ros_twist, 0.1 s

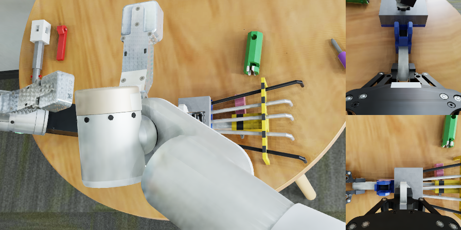R 496 -6 71, 34 3 -94, 8 -100 0, 8. L 497 85 18, 5 -77 -64, -100 -7 1, 14. Camera 309 -208 715, 28 31 -91, 10 -95 -29

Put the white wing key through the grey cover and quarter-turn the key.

right_twist: {linear: {x: 0.001, y: 0.001, z: -0.023}, angular: {x: 0.00, y: 0.00, z: 0.00}}
right_gripper: {position: 0.000}
left_twist: {linear: {x: 0.000, y: 0.000, z: 0.000}, angular: {x: 0.00, y: 0.00, z: 0.00}}
left_gripper: {position: 0.000}
